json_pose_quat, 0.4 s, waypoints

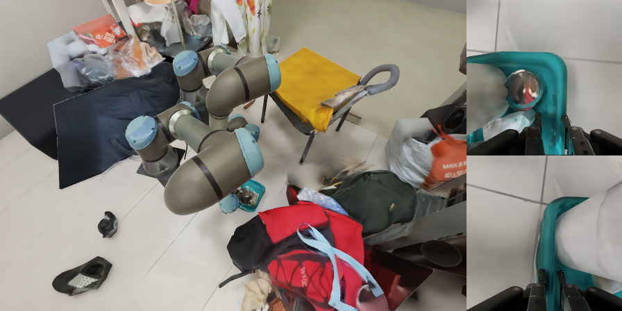R 302 -202 78, -13 35 -93, 23 92 31, 15. L 316 -48 84, -10 -29 -95, 23 92 -31, 24. Camera 473 -548 1157, -19 48 -86, 96 28 -5
{"right": {"position": [0.302, -0.202, 0.078], "rotation": [0.086, -0.103, -0.977, -0.168], "gripper": 0.015}, "left": {"position": [0.316, -0.048, 0.084], "rotation": [0.033, -0.121, -0.980, 0.153], "gripper": 0.024}}

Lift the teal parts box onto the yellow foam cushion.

{"right": {"gripper": 0.014}, "left": {"position": [0.314, -0.048, 0.074], "rotation": [0.033, -0.121, -0.980, 0.152], "gripper": 0.015}}
